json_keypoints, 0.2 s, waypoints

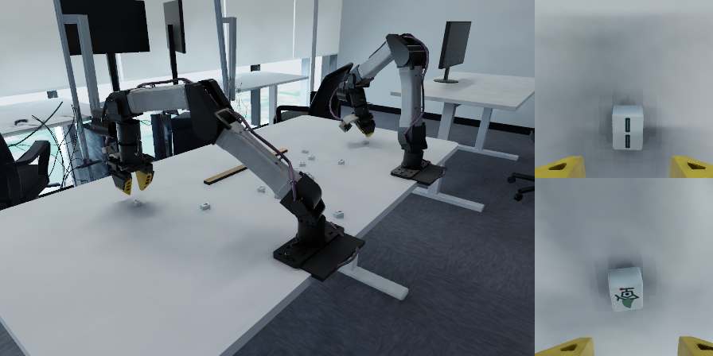R 259 -477 49, -14 -34 -93, 77 -63 11, 37. L 480 461 51, 6 1 -100, 1 -100 -1, 37. Camera -396 932 476, 60 -70 -39, -76 -65 0
{"right": {"points": [276.6, -435.8, 160.2, 237.1, -458.6, 45.5, 281.5, -494.6, 51.8]}, "left": {"points": [472.2, 458.9, 170.7, 480.0, 432.2, 50.5, 479.3, 489.2, 51.3]}}

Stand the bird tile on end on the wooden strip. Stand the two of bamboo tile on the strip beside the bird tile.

{"right": {"points": [278.8, -435.8, 153.6, 236.7, -458.1, 39.7, 282.1, -493.9, 44.7]}, "left": {"points": [474.0, 458.8, 164.1, 480.1, 431.7, 43.9, 479.7, 489.3, 44.7]}}
